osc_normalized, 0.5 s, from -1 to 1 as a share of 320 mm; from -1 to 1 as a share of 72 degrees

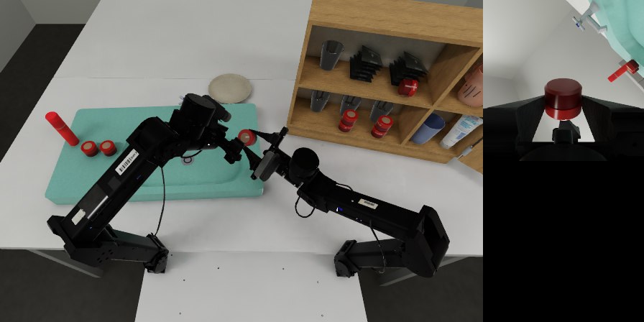R 279 16 226, 64 77 8, -51 50 -70, 47. L 243 56 277, 52 -56 -65, 73 69 -1, 68. Camera -193 29 837, 54 1 -84, 1 -100 0

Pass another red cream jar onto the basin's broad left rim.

[0.002, 0.000, 0.001, 0.002, -0.001, 0.000, 0.22, 0.000, 0.000, -0.001, 0.000, 0.002, -0.001, -0.56]
